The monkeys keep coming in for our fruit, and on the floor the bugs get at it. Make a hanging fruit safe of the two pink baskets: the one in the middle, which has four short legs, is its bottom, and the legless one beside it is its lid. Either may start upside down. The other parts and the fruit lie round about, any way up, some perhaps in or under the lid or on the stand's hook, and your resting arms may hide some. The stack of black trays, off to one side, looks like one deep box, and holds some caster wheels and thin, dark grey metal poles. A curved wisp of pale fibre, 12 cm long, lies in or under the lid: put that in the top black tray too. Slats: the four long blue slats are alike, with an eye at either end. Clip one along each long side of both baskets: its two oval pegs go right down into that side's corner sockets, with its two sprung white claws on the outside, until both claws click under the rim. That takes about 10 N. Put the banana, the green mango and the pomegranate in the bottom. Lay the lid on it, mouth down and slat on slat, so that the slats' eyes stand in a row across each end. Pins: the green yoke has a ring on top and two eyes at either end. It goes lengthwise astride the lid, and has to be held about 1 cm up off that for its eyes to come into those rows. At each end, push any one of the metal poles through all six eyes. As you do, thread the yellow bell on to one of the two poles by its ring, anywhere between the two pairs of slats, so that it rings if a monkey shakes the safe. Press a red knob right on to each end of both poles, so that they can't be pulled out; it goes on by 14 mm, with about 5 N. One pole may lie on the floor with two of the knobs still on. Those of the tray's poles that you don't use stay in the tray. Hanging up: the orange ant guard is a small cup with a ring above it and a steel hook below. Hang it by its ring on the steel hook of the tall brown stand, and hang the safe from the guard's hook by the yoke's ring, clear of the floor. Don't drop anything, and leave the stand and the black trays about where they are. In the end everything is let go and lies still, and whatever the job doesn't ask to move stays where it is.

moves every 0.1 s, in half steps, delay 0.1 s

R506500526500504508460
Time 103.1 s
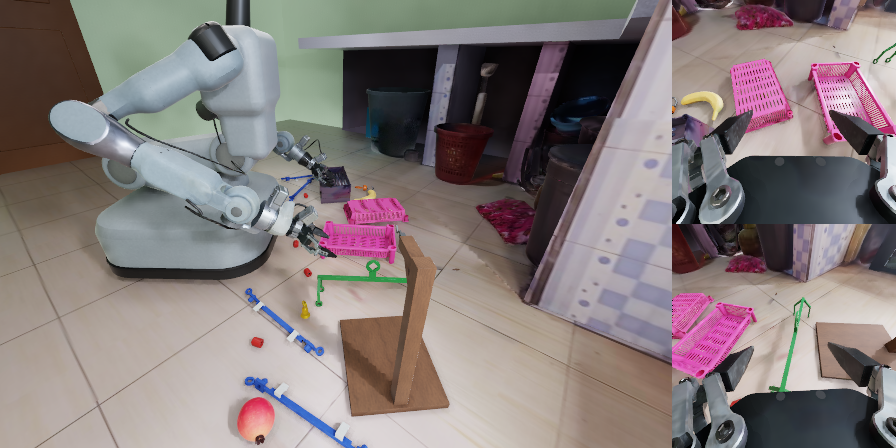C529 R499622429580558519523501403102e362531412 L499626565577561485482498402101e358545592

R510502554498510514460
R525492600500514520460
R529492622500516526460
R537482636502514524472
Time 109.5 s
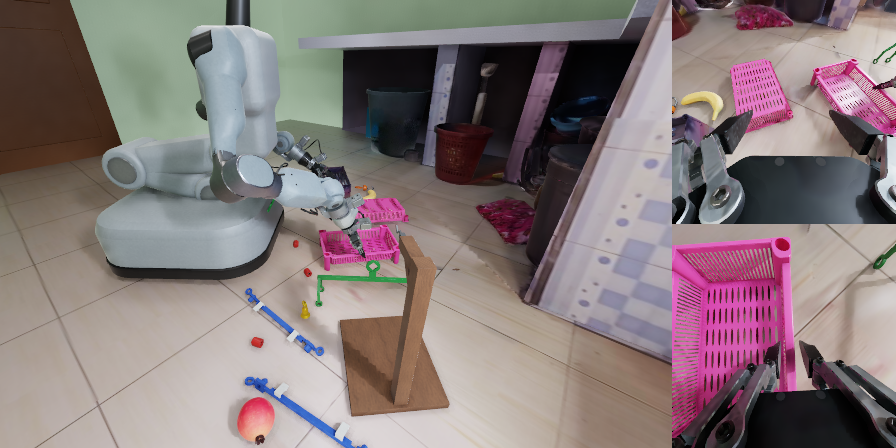C529 R526663475542590507517500401028e442559405 L499625565578561484481499402097e358544593

R470442534504488496515 L496484548514516478460
R473460574506476492515e510486488 L494480556514520474460e501460562
R467484606508466490510e520498504 L493482566518520474471e507462562
R473494620510462486500 L493482564518522474484
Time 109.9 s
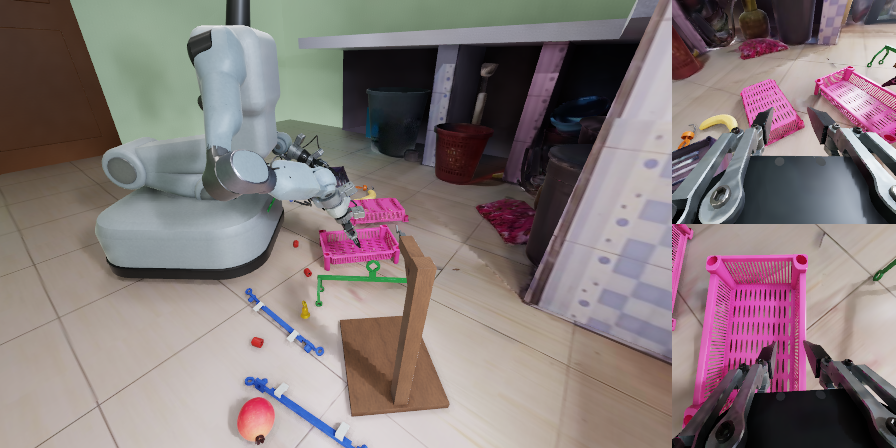C529 R521654484545588514527501404041e441556402 L500619573586547479470512405042e358538602

R473498626510464486500 L493482562516522474495
R473500624508464486500 L495484566518520474500
R475502624508464486500 L495484566518520474500
R473502622508466488500 L495482566518520474500
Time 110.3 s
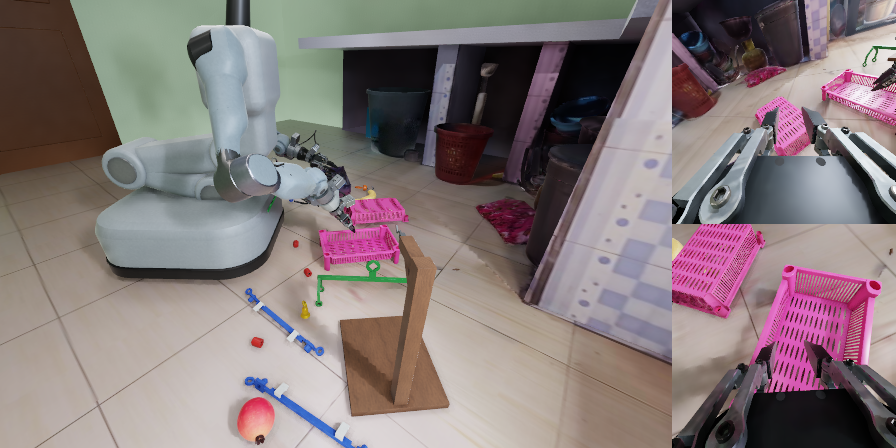C529 R516653510548581532552503415042e445559407 L500613585590531469460530413032e360534610

R475506620508466488500 L496486560516518476500
R477508620510464486500 L498490550512514480500
R481516610508466486500 L500494536508510488500
R485524600506468488500 L500498526506506492500
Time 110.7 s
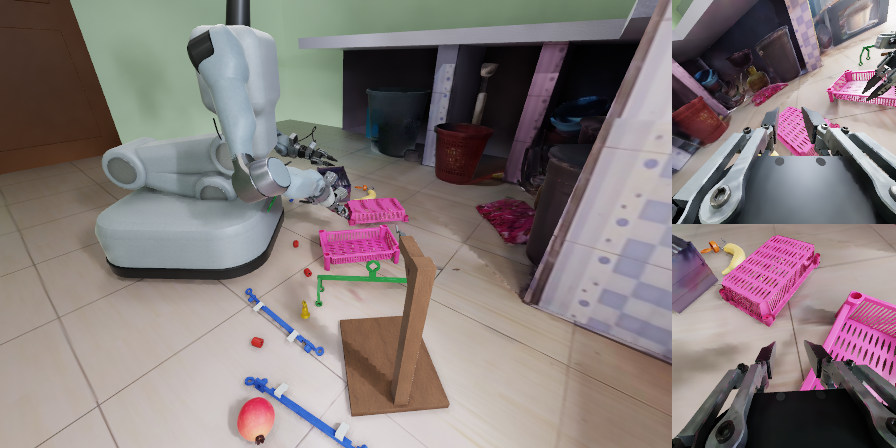C529 R511653532546575548570503429042e451563415 L499609594590519461456544421032e364534615

R499530568502480492500 L500498514e502508496
R514532536500492496500 L500502506
R516526516e500514528
R512518510e496512520
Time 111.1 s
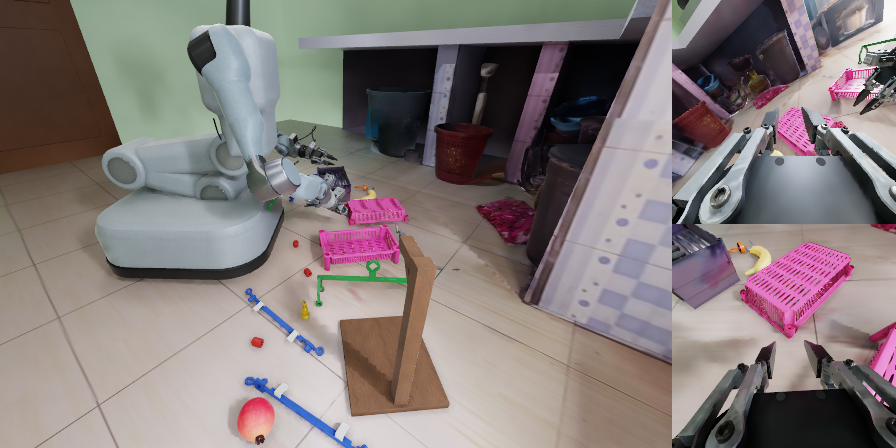C529 R510658549542570558581500441042e456567425 L499609597589517459456547424032e365535616

R504512504
R500504502
R502500500
hold
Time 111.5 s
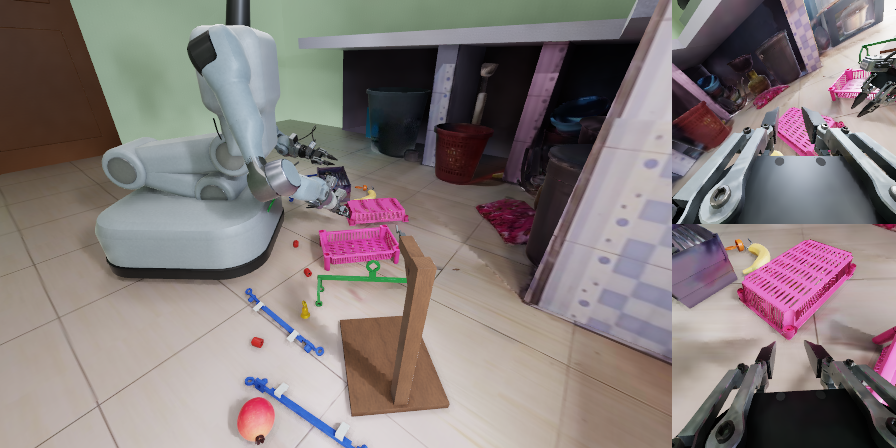C529 R511660549542570557581500441042e456568428 L499609597589517459456547424032e365536616

hold
R510518514498500500493
R522536528498500500493
R526540530500500500495
R526542522
R520536516
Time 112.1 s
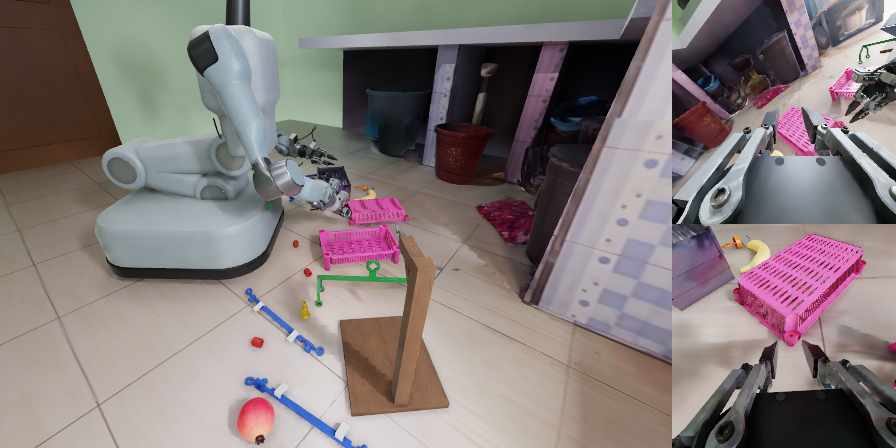C529 R514666555542570558581501441036e458570435 L499609597589517459456547424032e365536616

R516526514
R516522512
R514522512
R510516510
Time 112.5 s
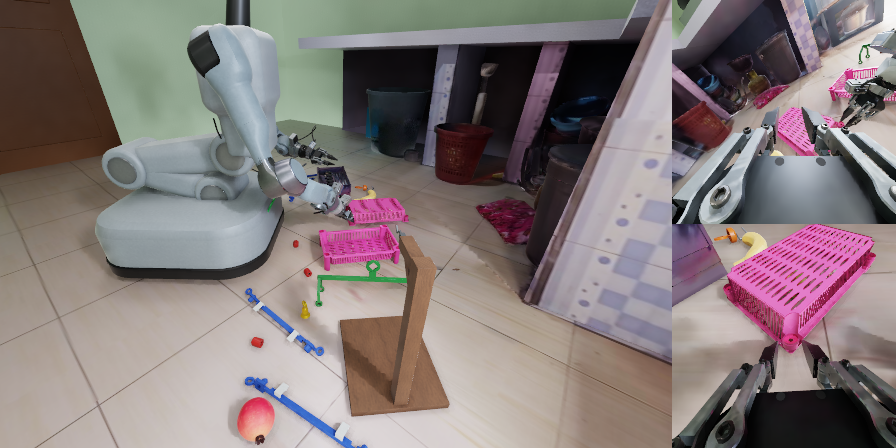C529 R517671558542570557581501441036e459572441 L499609597589517459456547424032e365536616

R508512504
R506504502498500500465
R502502502498500500465
R500500502500500500472
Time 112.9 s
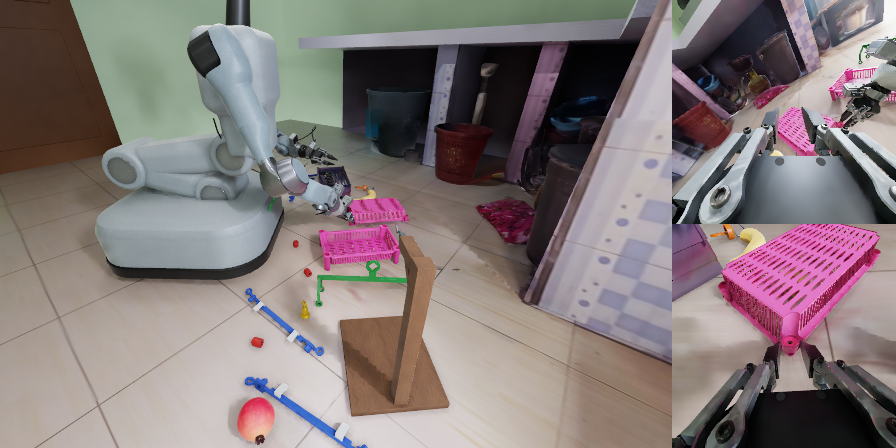C529 R518673559542571557581500441029e460572444 L499609597589517459456547424032e365536616

R500500500500500500472
R502500498500500500472
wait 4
R500490500
R500482500
R500466502
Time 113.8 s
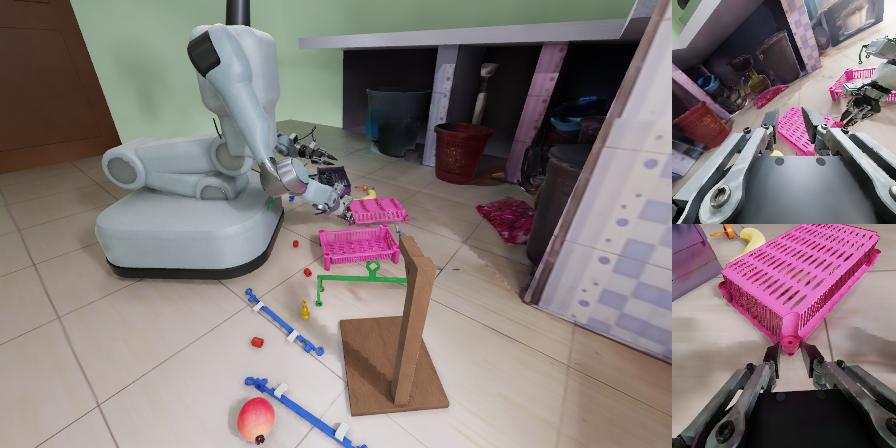C529 R518672559541571557581500441029e460572443 L499609597589517459456547424032e365536616

R502452506
R504440508
R504436510
R502444510
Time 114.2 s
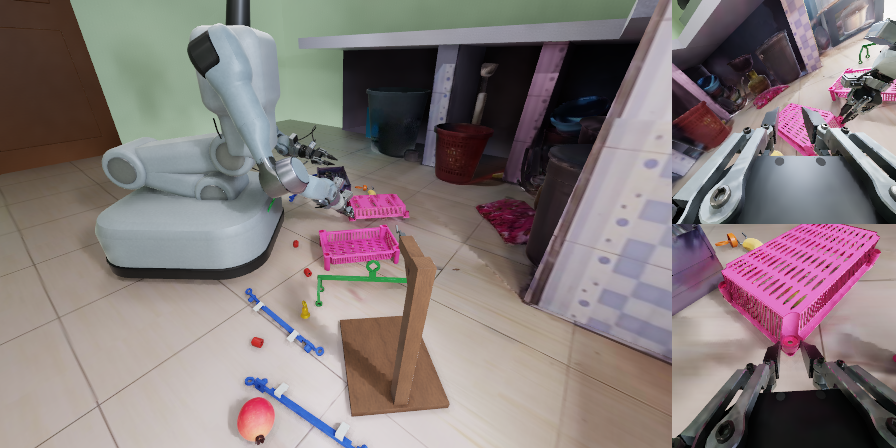C529 R518664558541572556580500441029e461570439 L499609597589517459456547424032e365536616

R502452510
R500466506
R502474504
R502486504
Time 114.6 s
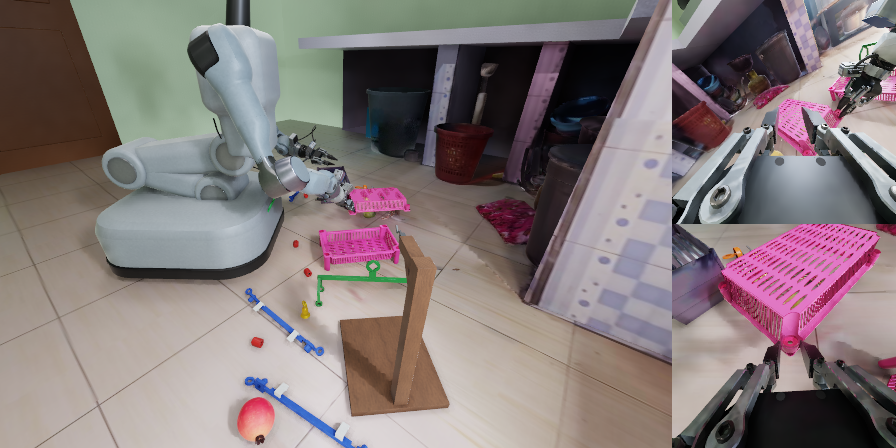C529 R518657559541571557581500441029e461569436 L499609597589517459456547424032e365536616

R502492504
R502494502
R502494502
R502496504
R502496504
R502496502
R502496502
R502496502
R502496502
R502496502
R502496502
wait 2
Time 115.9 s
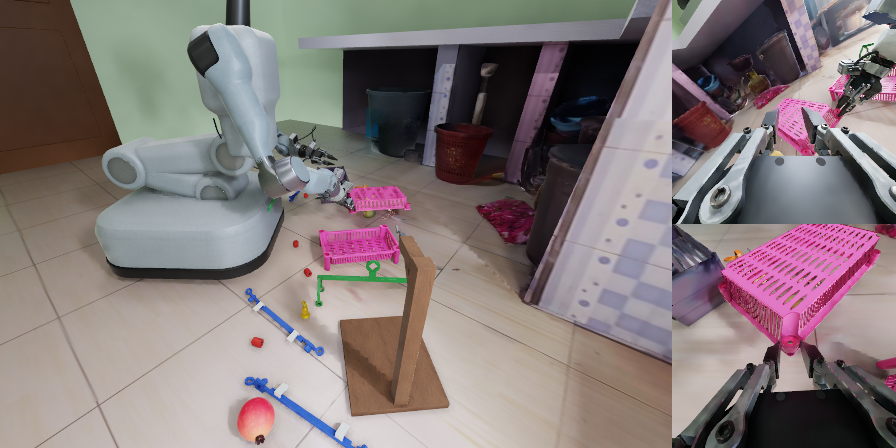C529 R518656559542571557581500441029e461569435 L499609597589517459456547424032e365535616

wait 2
R490480494508500504490 L500482518
R478460488516502510490 L500466536502498502500
R466436478528502516490 L502442556504498504500
R452418476536500518490 L501426566504498504500
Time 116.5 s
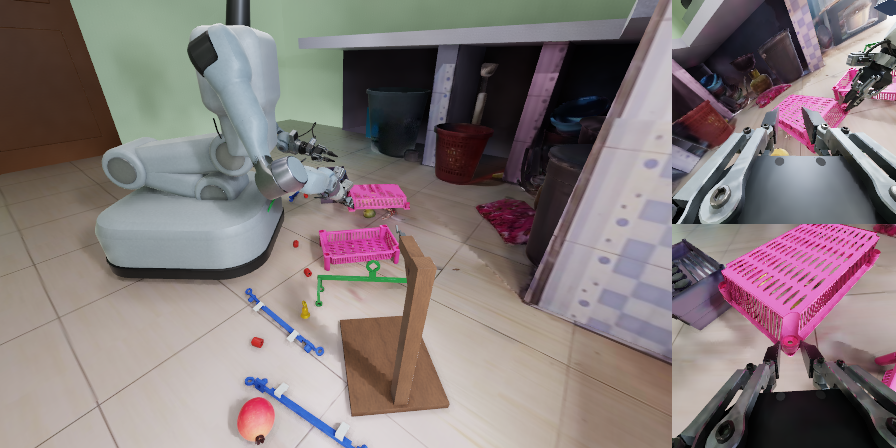C529 R516650557539568562580509440029e459567429 L499604603590518460456547423032e365531619

R452410470538500518490 L501420574e492436526
R448408472538500520490 L501422572e492446516
R450408472538502520490e441474430 L503422576
R450410470538502520490e437474439 L503422574500502498500
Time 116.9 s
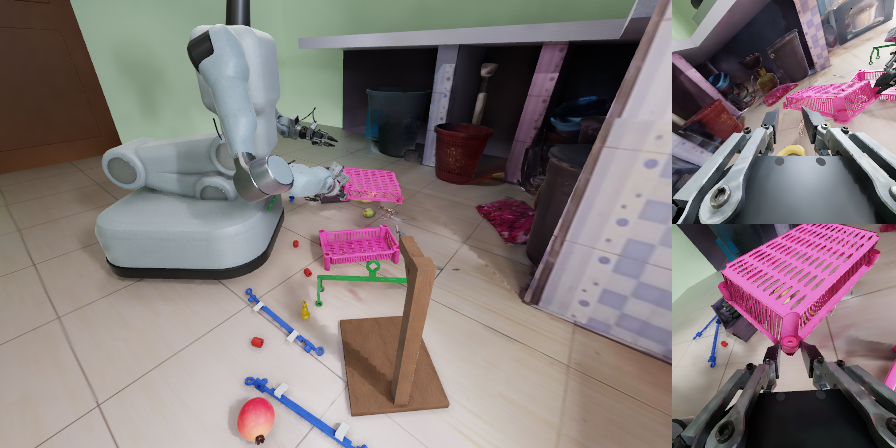C529 R507635552531556577577533445029e452562414 L499591616590520461456547423032e364520624

R450412470538502520490 L501436564500504498500e502480510
R452412468536502520490 L498450556500504498500e496502496
R452412470536500520490 L502462544
R450412470538500518490 L502474530
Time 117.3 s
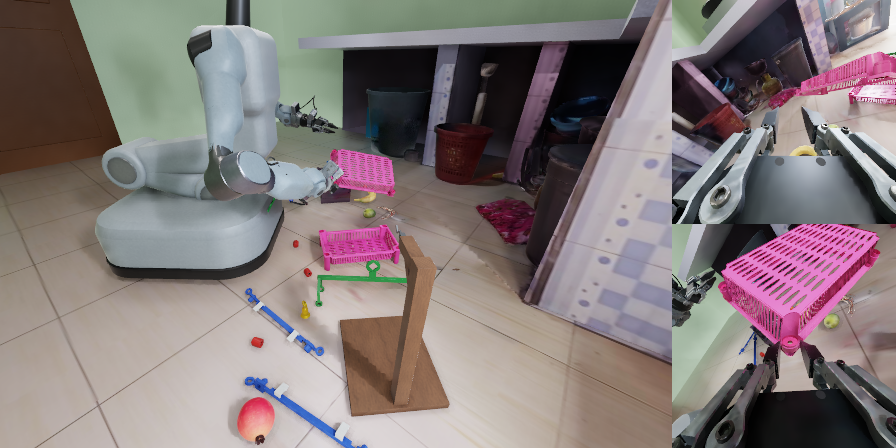C529 R496614545525535590568560458029e440555401 L500576630589518459456547424032e364514626

R452412468538502518490 L500490512e490532480
R450416468536502520490e446470468 L500498504e486550468
R450414468536500520490e448472472 L504496504
R452412468536502520490 L504496502
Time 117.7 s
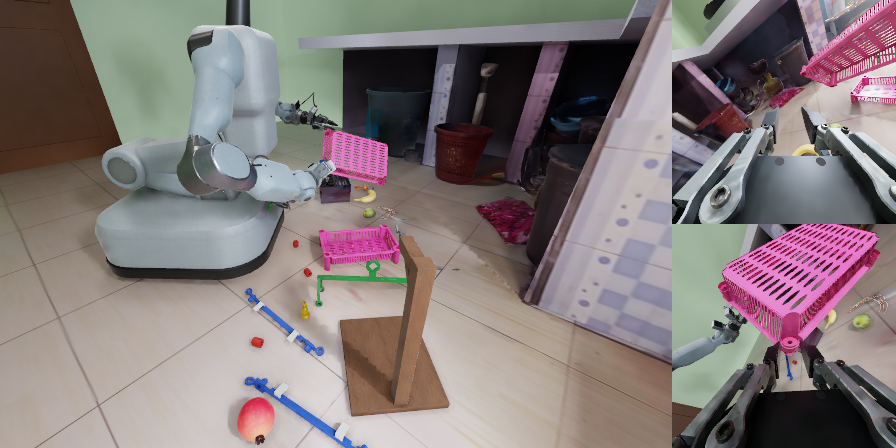C529 R488598539522515596560576474029e432549394 L499574632589518459455547424032e363518623

R460428472530502516490 Le494542474
R462440478526500514490 Le494554464
R474458484518500510490 L504494504
R484474488512500506490 L504494502
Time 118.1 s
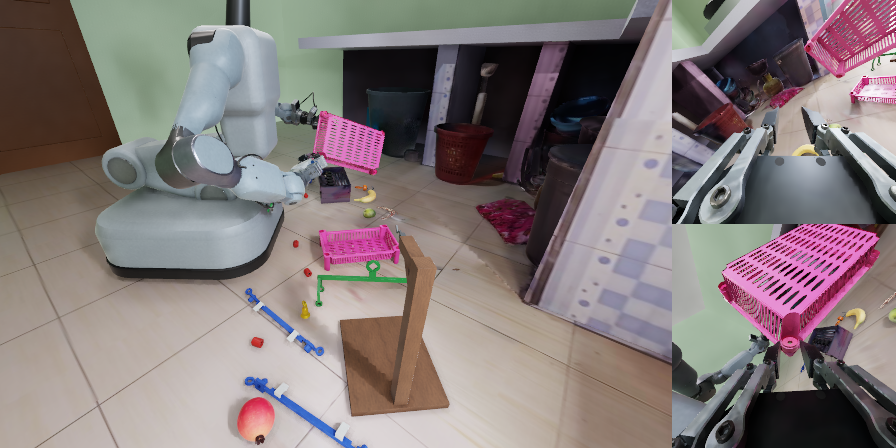C529 R479582533522494597548587494029e425543389 L500574632589518459455547424032e362525619

R492486494506500504490 Le500522484
R496496498 Le500522484
L502496502
hold
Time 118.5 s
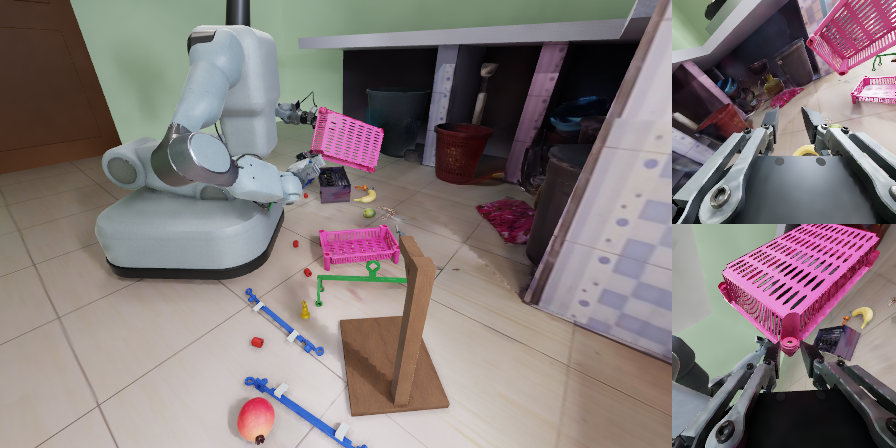C529 R478579532523491597547588497029e424542389 L500574632589518459456548424032e362529616

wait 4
L520512478508500500500
L538522458518498500500
L547528418526500498500e498558448
L547534392532500498500e495566432
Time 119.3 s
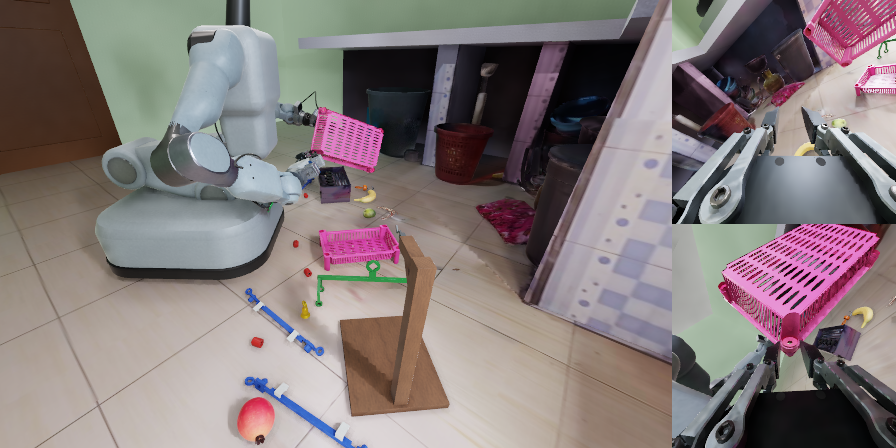C529 R478579532523491597546589497029e424542389 L504578628590523462456555429032e362533613

L531526374528502492500
L513518364524508488500
L495520368516516478500
L487514374508522468500
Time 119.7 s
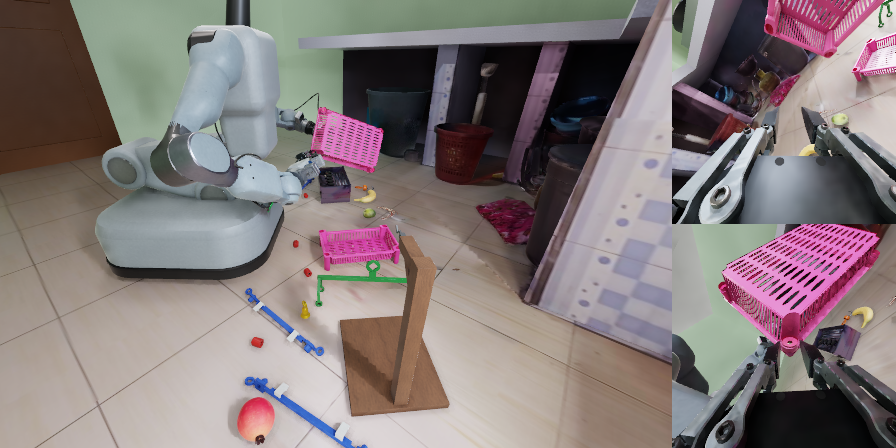C529 R478579532523491597546589497029e424542389 L508586604590526465458571444032e359543599

L473524382504522468500e498502490
L467526384502524468500e503454584
L449534376502526472500
L439538370504526474500
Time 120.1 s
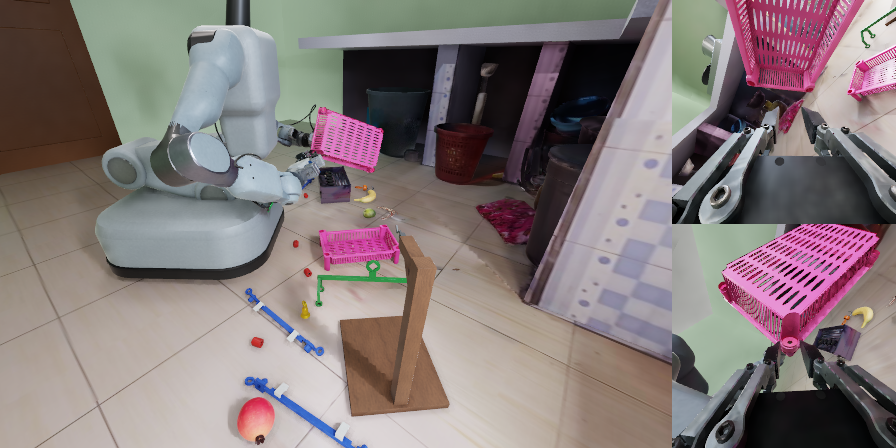C529 R478579532523491597546589497029e424542389 L504588581587505452470584455032e360543599

L441534372502524478500e520504530
L455524384500520478500e522522508
L487512418500512486500
L516506450498504496500
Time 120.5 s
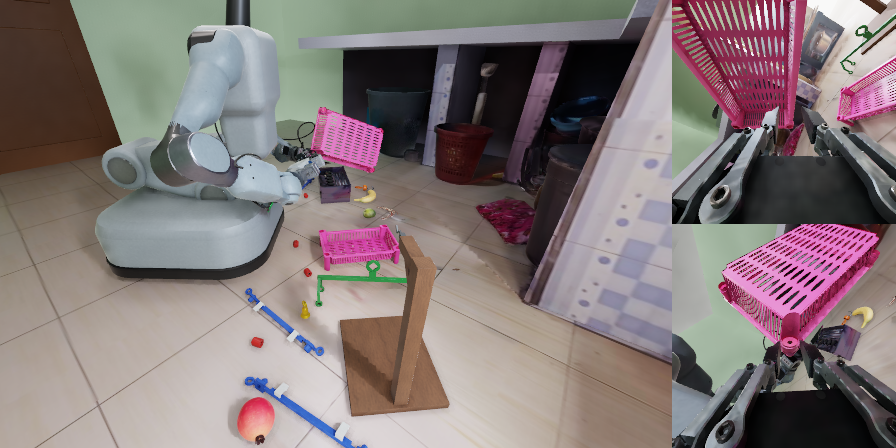C529 R478579532523491597546589497029e424542389 L494594557579493438478589461032e364542608

L522496472e530504538
L516496482e532492554
L504496486
L500496490
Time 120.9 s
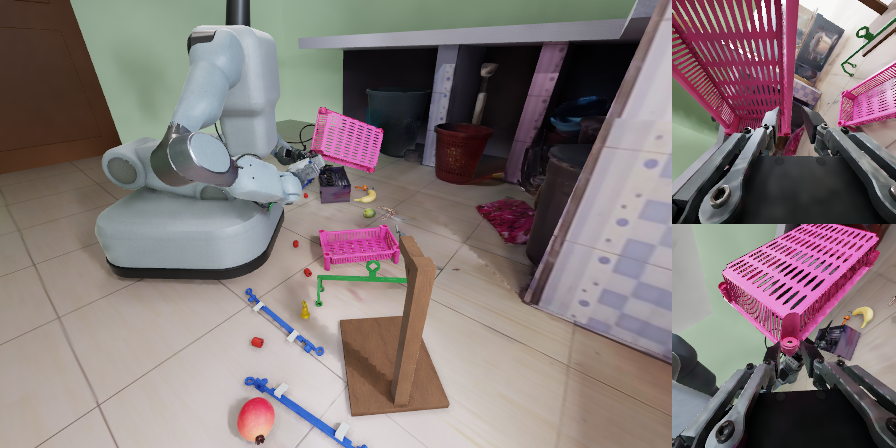C529 R478579532523491597546589497029e424542389 L497594552578492438479590461032e369544612

L500496496
L500496496
L500496496
L500498496
L498498498
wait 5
L520496482
L538494466
L544488464e544520528
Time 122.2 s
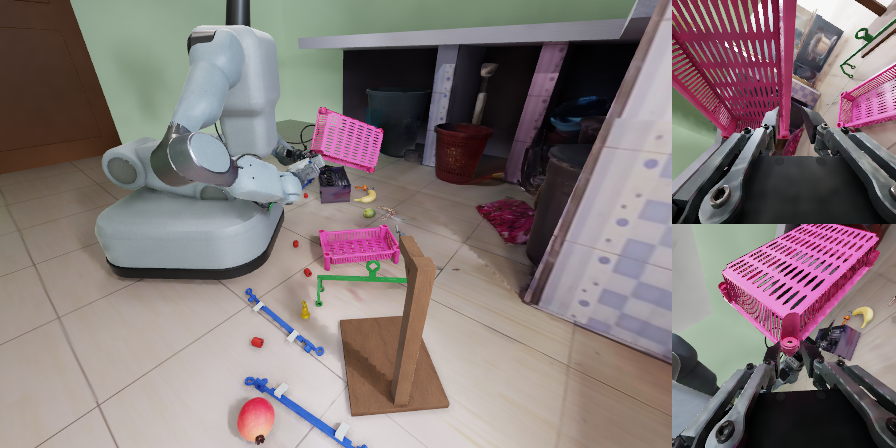C529 R478579532523491597546589497029e424542389 L499595549578492438478590461032e370545613

L536490470e548510540
L528494470
L526494472
L520494484e526510514
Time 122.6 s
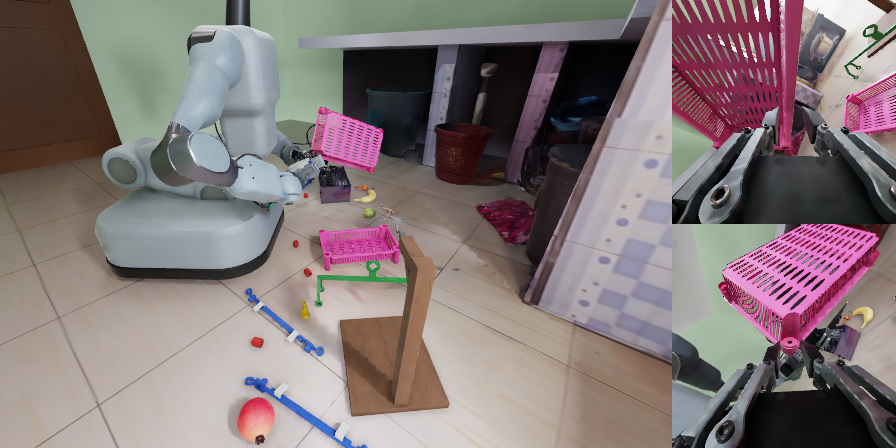C529 R478579532523491597546589497029e424542389 L506593544578492438478590461032e377548617

L514496490e526502522
L506498492498502500468
L504498496498502500468
L502500500500500500479
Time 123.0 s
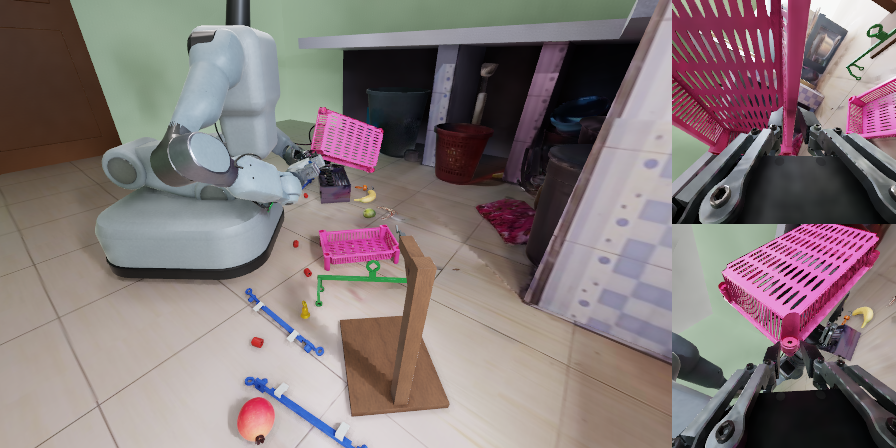C529 R478579532523491597546589497029e424542389 L509592542577491437479589460018e380549619

L502502502500500500486
L502502502500500500486
L502502502500500500486
L502502502
L502502502
hold
L500500500
R500500500500500500514
R500500500500500500507
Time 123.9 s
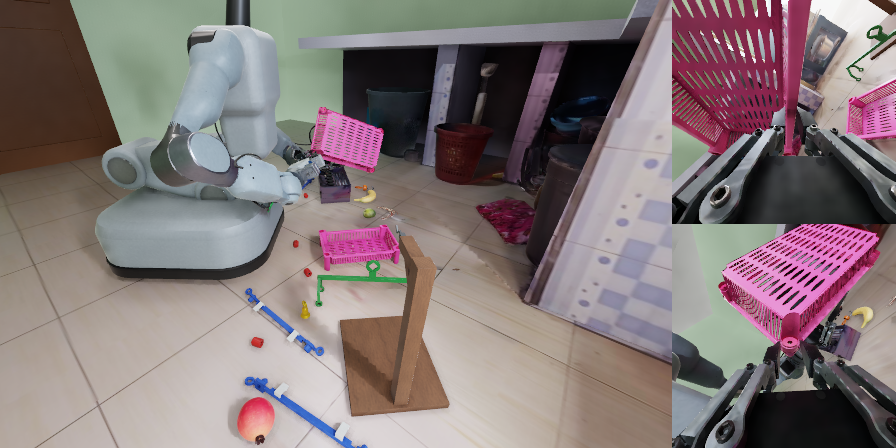C529 R478579532523491597546589497029e424542389 L509592541577491437478589460015e381550619

R500500500500500498505
hold
hold
hold
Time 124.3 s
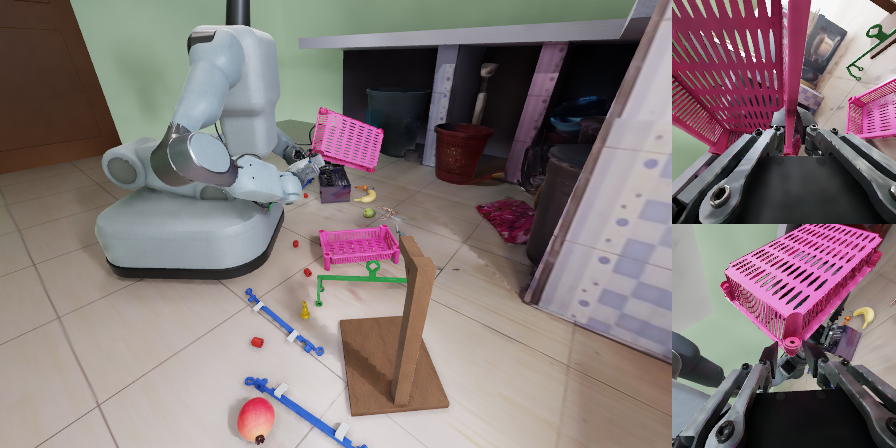C529 R477579532522491597547588498036e424541388 L509593542577491437478589460015e381549619

R494506466
R485508432
R483524420490506506490 L496512508510502502490
R485534422482512508490 L492524512520504504490e512474536
R481542428476516512493 L488536520532508504490e516460548
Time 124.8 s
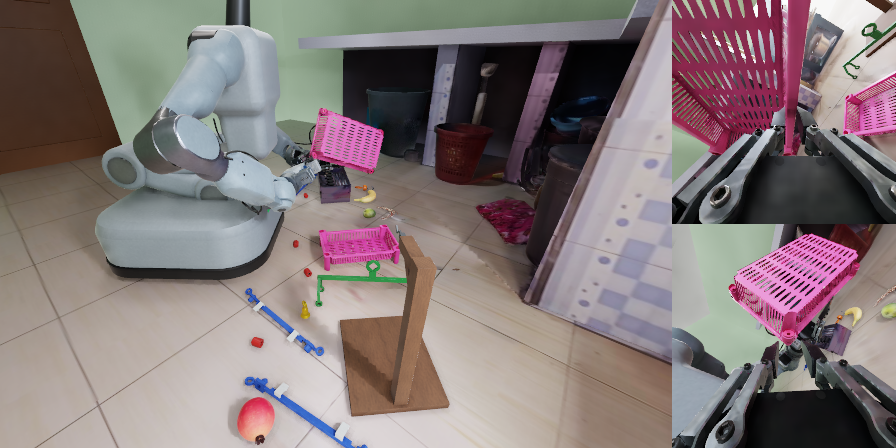C529 R475581521524493597546589495033e422533384 L508594542577493437477590463015e381549620

R481550430470522514500 L482544520538512506490
R479550432466522516500 L480548524542512506490
R475548434468522516500 L482546524542512506490
R477546434468522516500 L482546524540510506490
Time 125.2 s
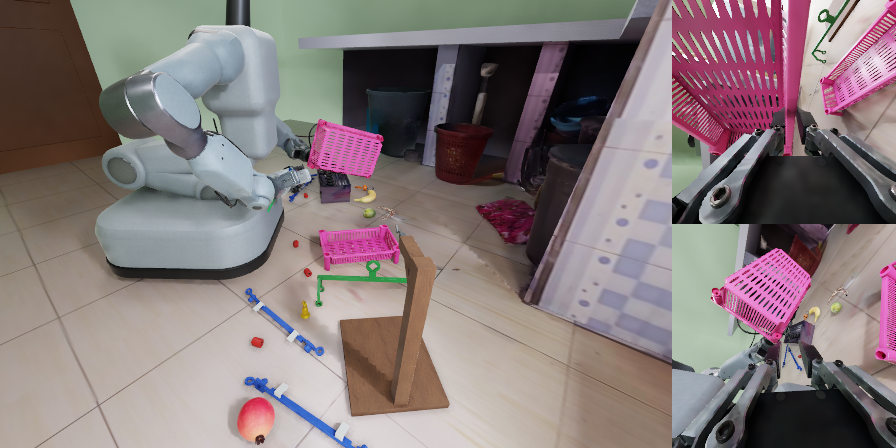C529 R472593504539520590534588466026e419514377 L505605547571518432471596494015e384539630

R475550432468522518500 L482544524540510506490
R479548432468522516500 L480546522540512506490
R477550432468524516500 L484542522540512506490
R477550432466524516500 L484544524542512506490
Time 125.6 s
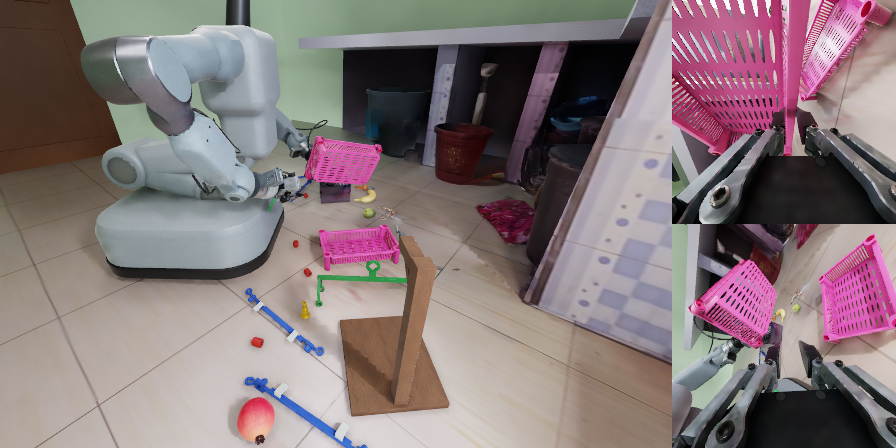C529 R469604489550545574517579441026e420501375 L501617553565542436467591526015e387532636

R475550432466522516500 L484542522542512504490
R477548434468522514500 L482544522540510506490
R477550432468522516500 L480546520540510506490
R477550432468522516500 L484544520540512506490
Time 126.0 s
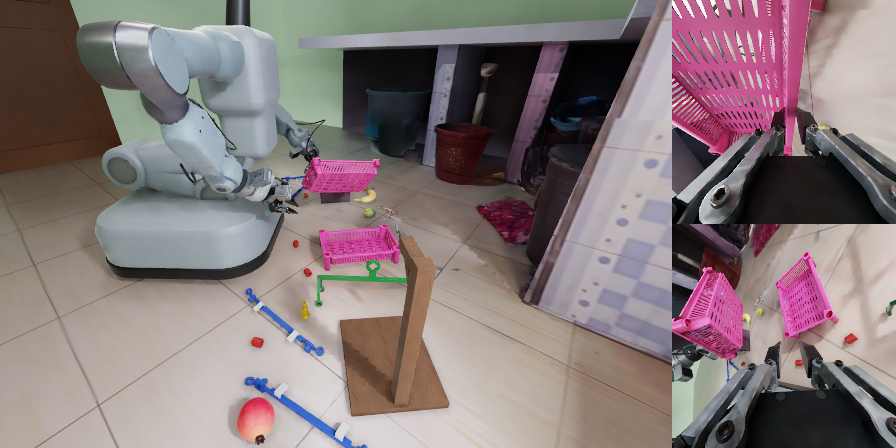C529 R465615473555567550497562422026e421497375 L497628560558563448466576556015e390529640

R479548434468522514500 L484542518538512506490
R477548434468524514500 L486542520540512506490
R479548432468524514500 L484546518540512506490
R479550434468524516500 L486544516540512506490
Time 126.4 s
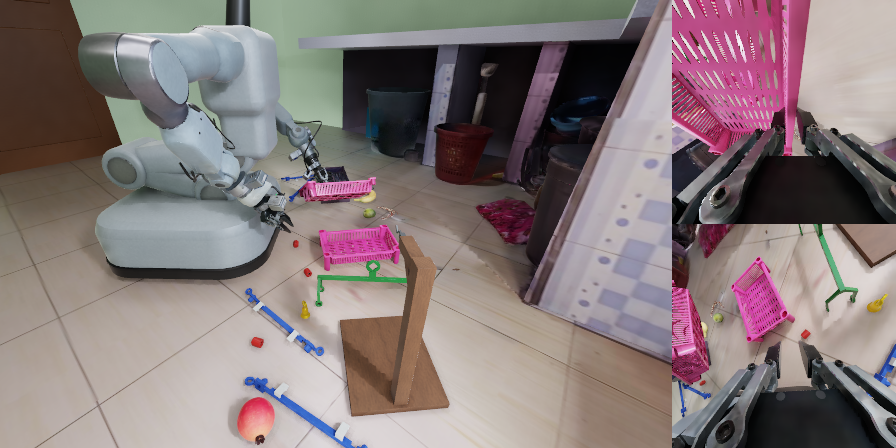C529 R461626458553582522477540411026e419502375 L493638566550580467469553579015e394532640

R481550432468522514500e464554510 L482546516538512506490
R485550432468522514500e458560514 L486544516538510506490
R479552424466524516500 L484550520540510508490
R483550426466522514500 L484550518540512506490
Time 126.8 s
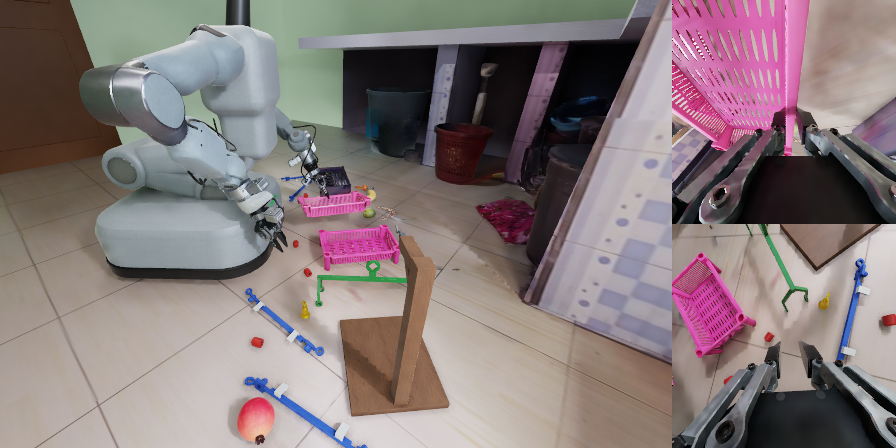C529 R457635445546589497460517410026e414512377 L490647571545588486473528592014e397539637

R485552426466522512500 L484552522540510506490
R487552426466522512500 L486560512524506506490
R485552424466524514500 L494566502510504504490
R489552426468522514500e472574542 L498556506506502502490
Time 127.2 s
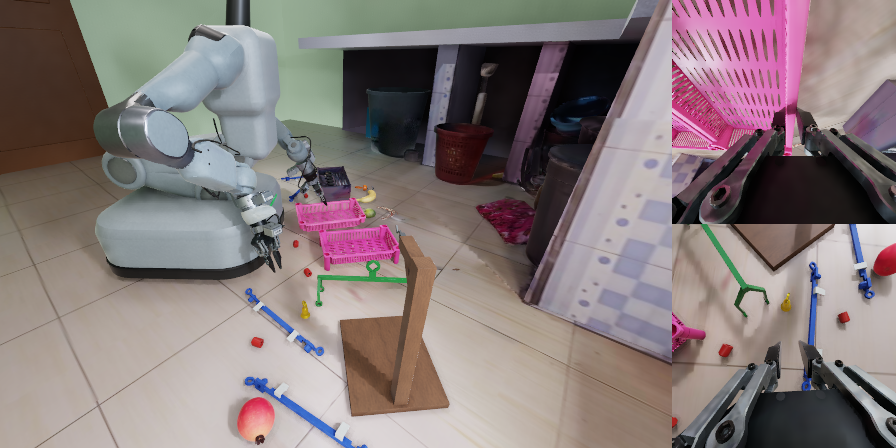C529 R453645430533589468445491417026e409527382 L487657574541591506479504598014e399550629

R489554428470520512500e472570544 L498544502
R494548442480512508500 L500528502
R502540458490504504500 L500518502
R508526472 L498512504502500500514
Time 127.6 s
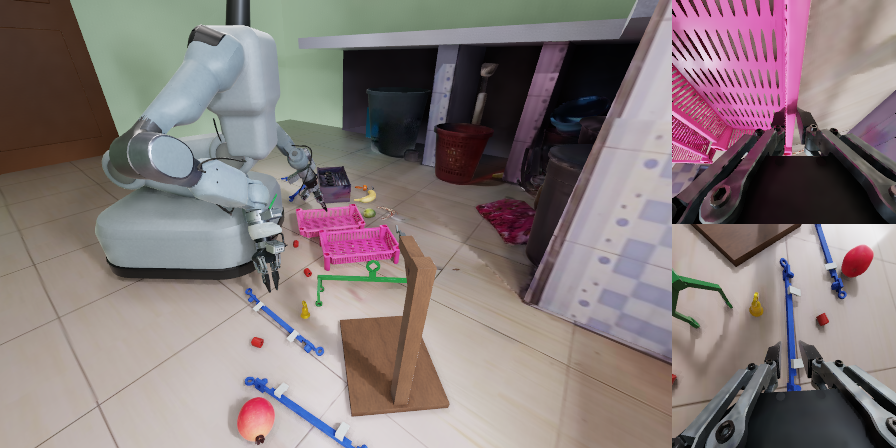C529 R451656417521583448437471428026e405540390 L487666575541591507480501598014e400554626

R504520482 L496508502502500500512
R502510492 L498504502500500500510
R500504496
hold
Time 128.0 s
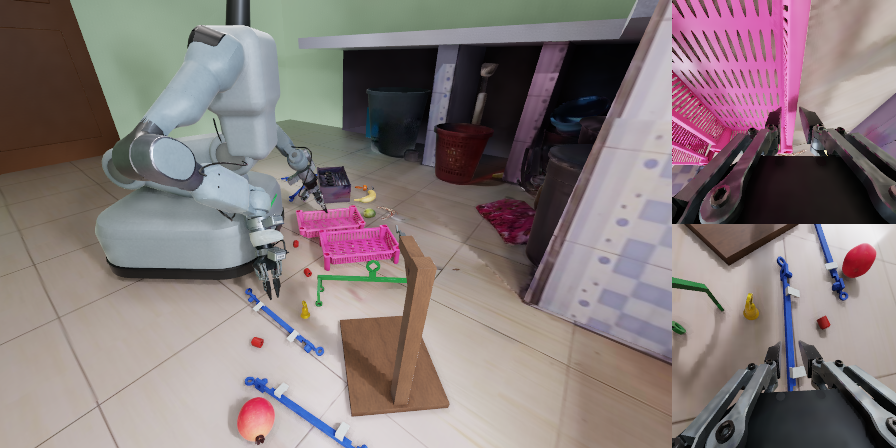C529 R452660414520582447436470429026e405541390 L487667575541591508480501598025e400555626

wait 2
R506520486 L484472500
R512538474 L472442496
R512542464 L500444494492492506540
R510540466 L534460498486484510540
